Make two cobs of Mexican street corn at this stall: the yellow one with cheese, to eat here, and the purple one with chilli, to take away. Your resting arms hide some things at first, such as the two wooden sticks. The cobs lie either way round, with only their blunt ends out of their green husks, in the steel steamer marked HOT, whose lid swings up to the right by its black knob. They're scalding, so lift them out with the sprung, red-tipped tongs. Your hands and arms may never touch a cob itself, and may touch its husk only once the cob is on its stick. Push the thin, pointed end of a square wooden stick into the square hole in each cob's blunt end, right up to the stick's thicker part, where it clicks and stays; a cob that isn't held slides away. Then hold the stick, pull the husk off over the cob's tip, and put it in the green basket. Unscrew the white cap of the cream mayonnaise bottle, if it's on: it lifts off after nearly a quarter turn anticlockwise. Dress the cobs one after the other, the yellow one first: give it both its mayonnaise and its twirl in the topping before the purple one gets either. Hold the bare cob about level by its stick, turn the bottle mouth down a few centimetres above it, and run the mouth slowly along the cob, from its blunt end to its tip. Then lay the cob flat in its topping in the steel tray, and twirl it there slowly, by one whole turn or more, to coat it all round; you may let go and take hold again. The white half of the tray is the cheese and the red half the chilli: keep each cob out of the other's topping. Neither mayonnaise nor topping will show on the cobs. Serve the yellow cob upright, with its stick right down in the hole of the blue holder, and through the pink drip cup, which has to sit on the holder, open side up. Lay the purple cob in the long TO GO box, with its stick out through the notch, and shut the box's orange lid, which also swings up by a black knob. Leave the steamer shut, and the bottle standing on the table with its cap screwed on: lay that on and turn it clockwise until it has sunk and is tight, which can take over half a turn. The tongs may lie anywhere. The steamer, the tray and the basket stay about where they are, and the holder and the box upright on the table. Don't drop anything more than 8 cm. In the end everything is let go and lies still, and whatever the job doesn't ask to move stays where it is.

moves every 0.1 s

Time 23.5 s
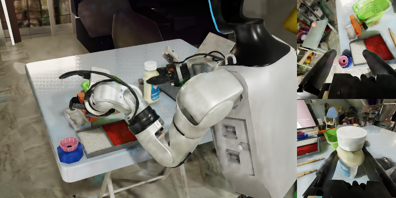C529 R498628504404528505506502600054e570606466 L459618438460564565591535522061e510617397

R493476484515500502490 L511492507499523507500
R491482476520500502490 L511493506499522507500
R490483476523500501490 L510493505499522507500e483499478
R490483475523500501490 L510494505500522507500e481498476
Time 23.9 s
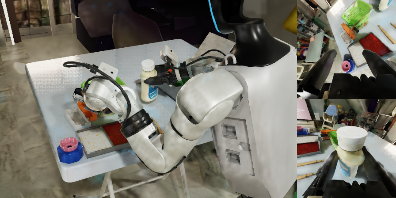C529 R496623496404527511506480598054e576608464 L463614440473563573589546494061e505616391

R490483475523500501490 L511494506500522506500
R491484475523500501490 L514494508500523505500
R492485475523501501490 L511493505500522506500
R492486475523501501490 L510492504500522507500e481490482
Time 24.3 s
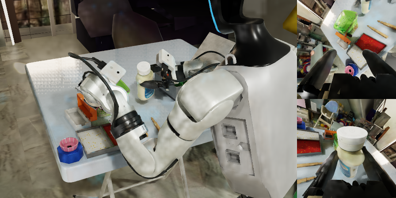C529 R493619489405525517505459591054e579610462 L467613443486563577581552472061e500615387

R492486475523501501490 L509492504500521507500e479488480
R492487475523501501490 L509491504500521506500
R493487475523501501490 L512492506500522505500
R493487475522501501490 L509490504501521506500
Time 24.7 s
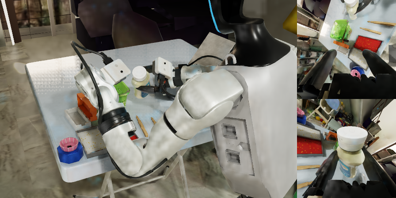C529 R491617480405521523505437577054e579611461 L470611444500564577565558451061e493610382

R492486475523501501490 L508491503500521507500e482482491
R494488484516501502490 L508490503500521507500e481479490
R498491493508501502490 L508490503500521506500
R500494501503501502490 L511489506501522505500
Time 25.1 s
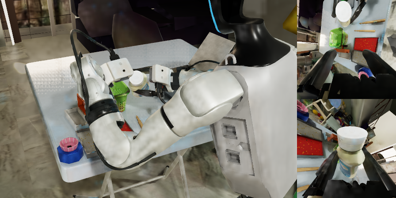C529 R489615473405518526504424565054e577611460 L474608446515568572540562433061e487603381

R499493501502501503490 L508489504501521505500
R499493502502501503490 L509489503502520507500e487479500
R499493502502501503490 L509489503503519507500e488479498
R500494502 L512488505504518509500
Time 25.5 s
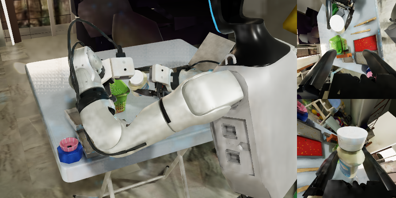C529 R489614473405516527505423564054e577611460 L477606448525571566515564425061e483597382

R500495501 L516487509506518508500
R500496501 L516485509508516510500
R500498500 L518485509509516511500e495488501
L517485509510514512500e494487498
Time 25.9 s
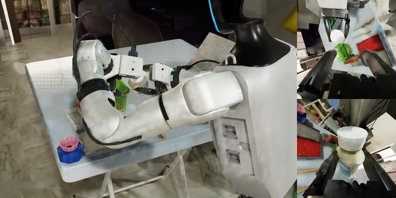C529 R489613474405515527506423563054e577611460 L483604451527572564490568427061e482594385

L517486509510512510500
L516487509509510507500
L507488506507504504500
L504488505507503503500e497492497
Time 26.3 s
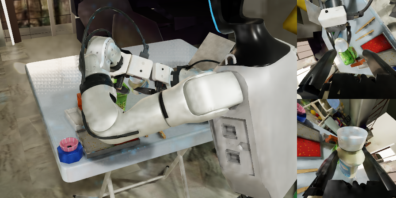C529 R489613473405515527506423563054e577611460 L488603453528571564475570434061e481591385

L504487504507503503500e497491496
L505488504506503504500
L507487505507504502500
L504487505507503503500
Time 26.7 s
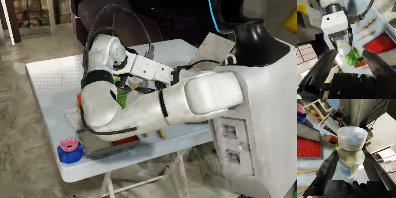C529 R489613473405515527506423563054e577611460 L491602454528571565467571437061e480590385

L504487506507503503500
L502488504506502502500
L499488503505500500500
L497489502504499499500
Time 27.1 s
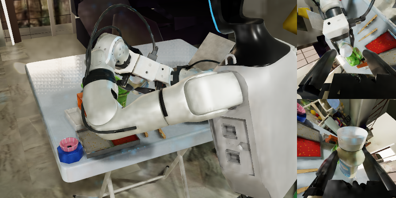C529 R489613473405515527506423563054e577611460 L492602455528570565462571440061e480589386

L497488502504499498500
L497489501504498498500
L497489501504498498500
L497491501504498498500
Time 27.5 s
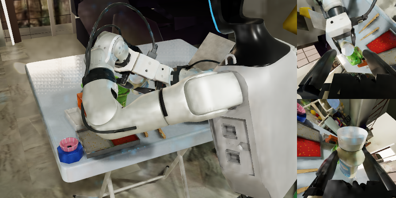C529 R489613473405515527506423563054e577611460 L492600456528569567462572442061e480589386

L498495500
L499497500
hold
hold
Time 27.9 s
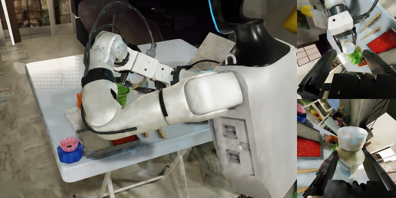C529 R489613473405515527506423563054e577611460 L491599456528568568464573442061e480589386

hold
hold
hold
Le496487493
Le492474488
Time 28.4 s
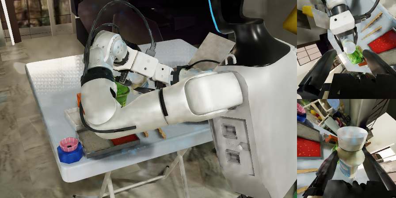C529 R489613473405515527506423563054e577611460 L491598456528567569464574443061e480588385

L501503499e492464486
L504506500e495462489
L501505499e498458490
L497503499
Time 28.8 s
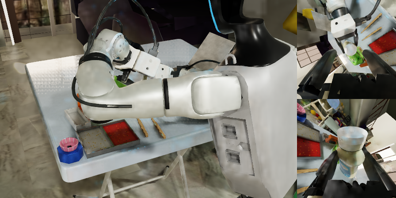C529 R489613473405515527506423563054e577611460 L493599456529568568461573443061e478576382

L494503497499497499500
L493499499501497499500
L493494500502497500500
L496495501
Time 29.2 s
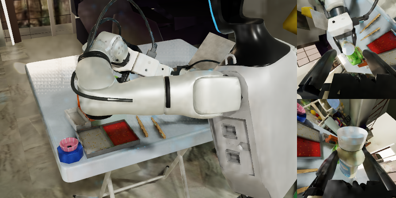C529 R489613473405515527506423563054e577611460 L492599456528568568464573442061e478573381

L498498500
L498500500
hold
hold
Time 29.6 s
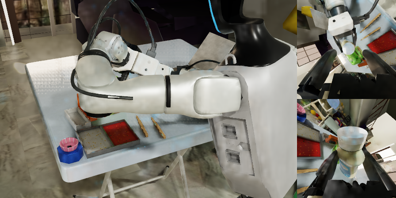C529 R489613473405515527506423563054e577611460 L492599456528568568464573442061e478572381

hold
hold
L500500501501505506500
L500501502501511512500
L499503503501514518500
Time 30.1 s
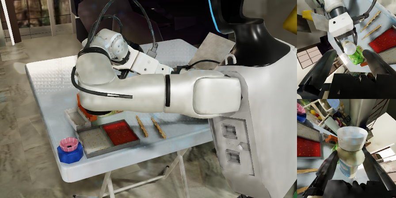C529 R489613473405515527506423563054e577611460 L492599456528569567455571446061e478571382

L499506502501515519500
L499506502501515519500
L498506502501515519500
L498507504500513517500
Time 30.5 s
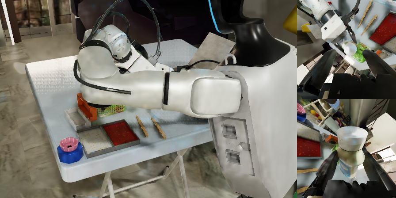C529 R489613473405515527506423563054e577611460 L492600457525573564432560458061e478570386

L498509506500511515500
L500513513500507509500
L500517518500503505500
L499514515
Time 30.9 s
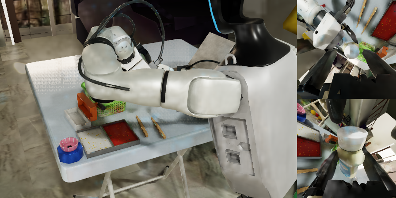C529 R489613473405515527506423563054e577611460 L493603461524574562424554464061e479571391

L497510508
L496505503
L498504501
L498504500499500502460
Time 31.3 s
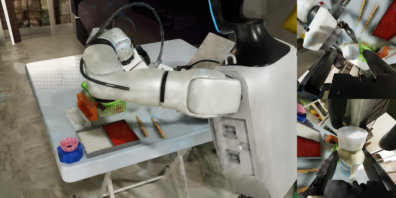C529 R489613473405515527506423563054e577611460 L492605463523575562424554464055e479572393

L499503500500500502460
L499503500500500501460
L501501500500501500460
L501501500500501500460
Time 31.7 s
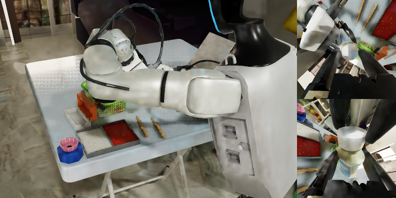C529 R489613474405515528506423563054e577611460 L492606463522575562424553463041e479572393

L501500500500501500460
L501500500499495494490
L501500500498490487490
L501499500498485482490
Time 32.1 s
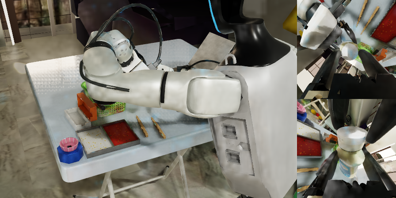C529 R489614474405516527506423564054e577611460 L492606463523575562428556460041e479573393

R499498500 L501498500498484480490
L501498500498483480490
L501497500498484480490
L501497500498484480490
